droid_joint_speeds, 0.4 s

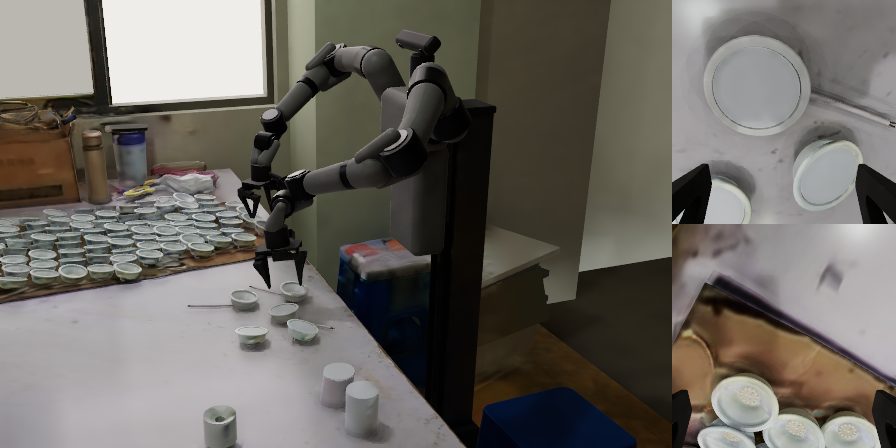R joints -60 82 -76 -119 -22 -7 -60, 329 -275 154, 0 0 -100, 79 61 0, 90. L joints -58 43 -78 -108 -22 33 -77, 384 117 107, -10 13 -99, -88 44 15, 72. Camera 845 1693 849, -33 -88 -34, -94 35 0

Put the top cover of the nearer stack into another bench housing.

[0.00, 0.00, 0.00, 0.00, 0.00, 0.00, 0.00, 0.00, -0.02, 0.00, 0.02, 0.01, 0.01, -0.02, -0.02, 0.19]
